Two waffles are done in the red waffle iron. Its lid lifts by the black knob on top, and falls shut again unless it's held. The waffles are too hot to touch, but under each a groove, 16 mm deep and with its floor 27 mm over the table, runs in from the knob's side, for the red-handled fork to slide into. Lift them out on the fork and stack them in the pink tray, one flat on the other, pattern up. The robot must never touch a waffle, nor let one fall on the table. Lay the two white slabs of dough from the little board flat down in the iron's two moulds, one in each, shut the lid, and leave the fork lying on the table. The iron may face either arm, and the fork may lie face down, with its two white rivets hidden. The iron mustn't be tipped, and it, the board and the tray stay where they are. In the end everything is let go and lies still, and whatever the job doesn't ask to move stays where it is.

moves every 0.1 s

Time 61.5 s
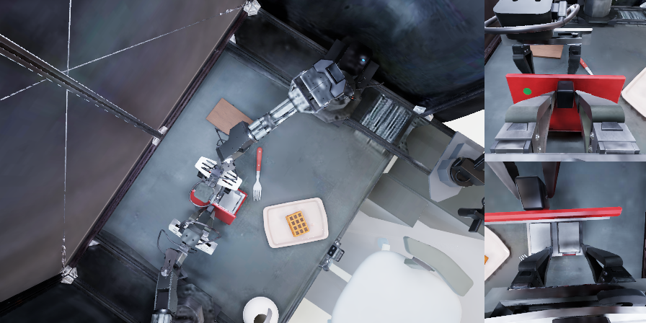C587 R473772246478590462415502553062 L474762222543550575413499550022

R519477540 L499502499
R518485537 L499502499
R521480538 L499502499
R524475541 L499502499
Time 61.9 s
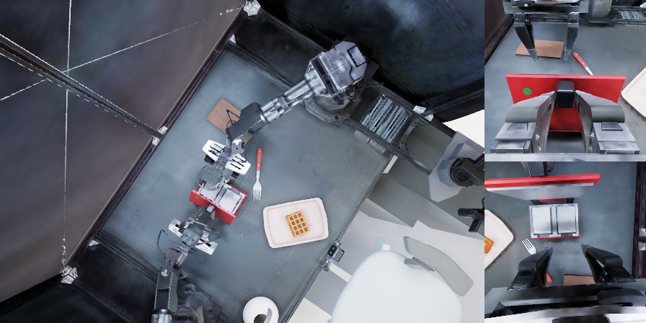C587 R479765258478590462415502553062 L474762222543550575413499550022

R525468542 L499502499
R524464541 L499502499
R516477527 L499502499
R508492514 L499502499
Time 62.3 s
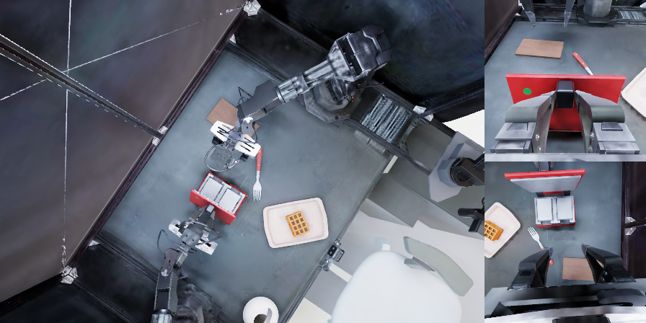C587 R485753269477589461416501554062 L474762222543550575413499550022

R504502506 L499502499
R503504504 L499502499
R503503504 L499502499
R503503503 L499502499
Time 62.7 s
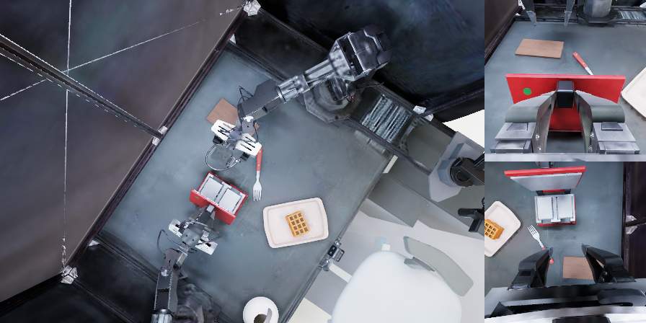C587 R486754270477589461416502554062 L474762222543550575413499550022

R502502503 L499502499
R501502502 L499503499
L499502499
L499503499
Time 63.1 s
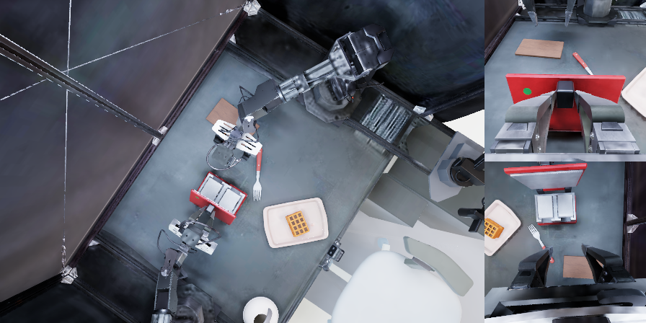C587 R486754270478590462416502554062 L474762222543550575413499550022

L499502499
L499502499
L499503499
L499502499
R508500513 L501502501498501503490
R516500525 L502503504495501505490
R517500528 L502504504494501506490
R519501530 L503504505493501506490
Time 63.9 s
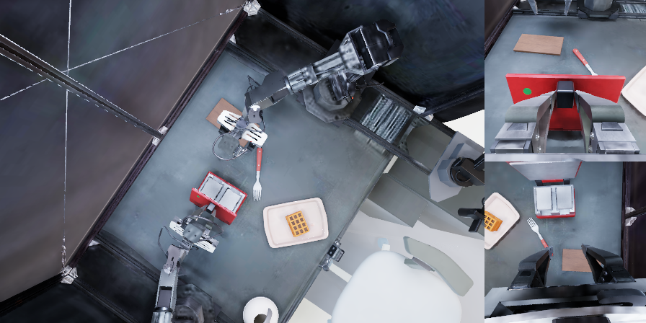C587 R490754277477589462416501554062 L475762223542555572414499550022

R522502531 L504504507492501507490
R520502528 L504505506492501507490
R520503529 L503505507492501508490
R522504530 L504505506491502508490
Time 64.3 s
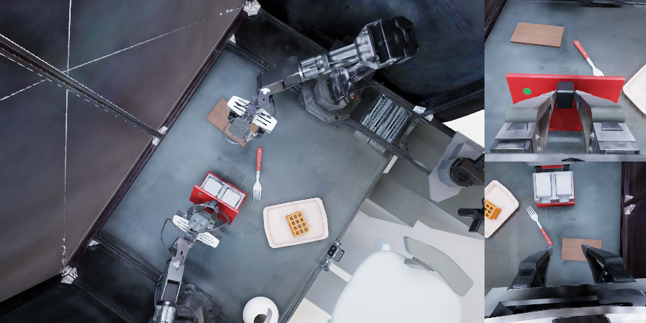C587 R498753289476589462415500553062 L476762225537566565413500550022

R520503528 L504505506492502508490
R512503516 L504506506491502508490
R506504504 L504507507489503509490
R503505498 L505508508488503510490
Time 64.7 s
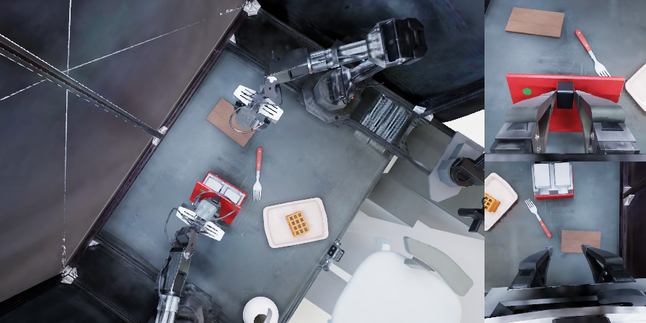C587 R502753295476589462416500554062 L478764228532576556413500549022

R503504498 L505509507487503511490
R502504498 L504508507487503511490
R502504497 L504509506487503511490
R501504498 L503508506487503511490
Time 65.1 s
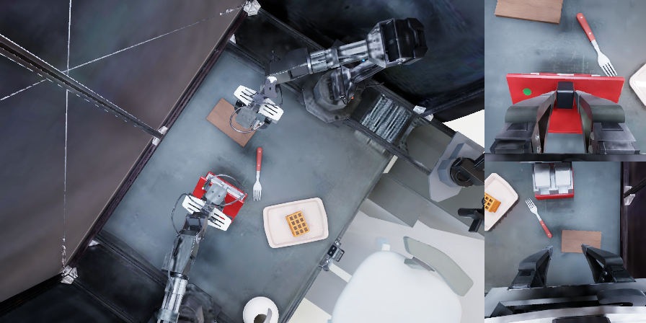C587 R502754295476589462416501554062 L480767231524587543413499550022

R501503498 L503508505487503511490
R501502499 L502508504487503510490
R501502499 L503507504487502510490
L503503505488502509490
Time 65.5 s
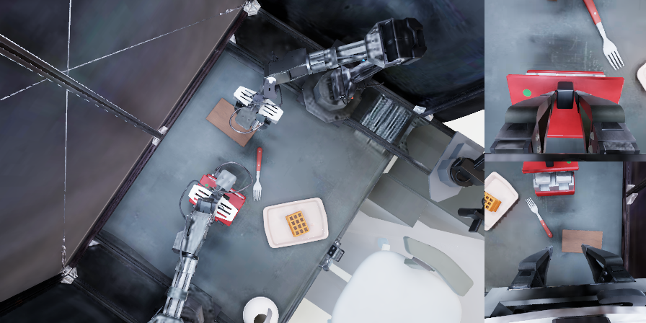C587 R502754295477589461416502554062 L481772232513596525414498551022

L503502506488502509490
L504500507489502508490
L504499507490501508490
L504499507490501508490
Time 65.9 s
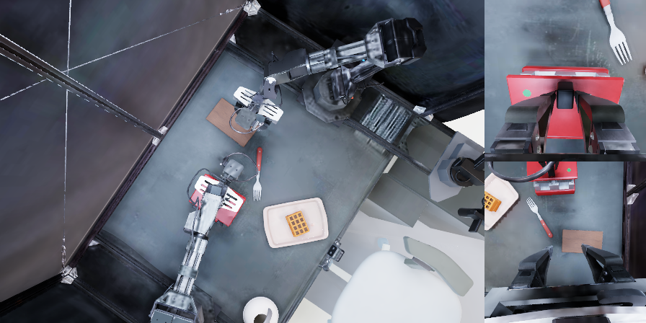C587 R502754294477589461416502554062 L481777233503600508414498552022

L504498507490501508490
L504497507491501507490
L503494507493502506490
L503496507496502504490
